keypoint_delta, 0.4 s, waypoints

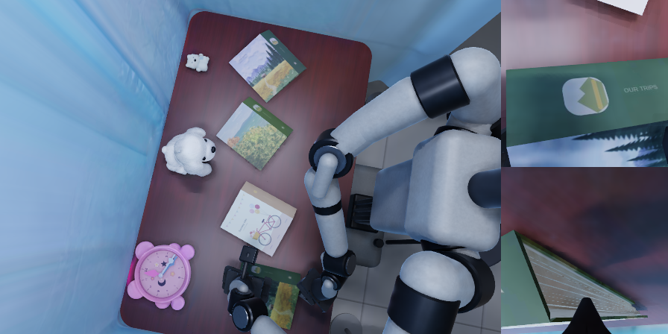R 145 1051 -222, -43 85 -30, 64 6 -77, 0. L 0 1042 -177, 30 95 9, 94 -27 -23, 89. Camera 1085, -1 99 15, 100 1 0

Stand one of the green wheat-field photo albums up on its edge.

R488503502497500504496500503 L504495499496505495496500501
